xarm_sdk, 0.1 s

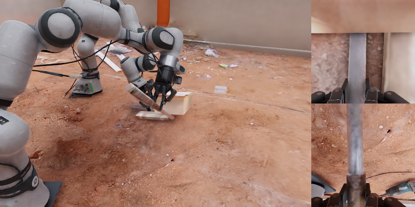R 475 -183 245, -25 -55 -80, 92 -40 -2, 31. L 434 187 18, 41 -12 -91, -24 -97 2, 28. Camera 448 -923 676, 2 87 -49, 100 -3 0
right.set_servo_cartesian([474.7, -183.0, 244.7, -178.9, 37.0, 67.2])
right.set_gripper_position(292)
left.set_servo_cartesian([433.8, 187.0, 18.1, 178.9, -25.0, -13.4])
left.set_gripper_position(269)

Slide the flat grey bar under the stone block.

right.set_servo_cartesian([476.0, -179.1, 245.8, -179.2, 36.6, 67.2])
right.set_gripper_position(2)
left.set_servo_cartesian([451.6, 182.6, 16.1, 177.8, -25.2, -12.0])
left.set_gripper_position(3)
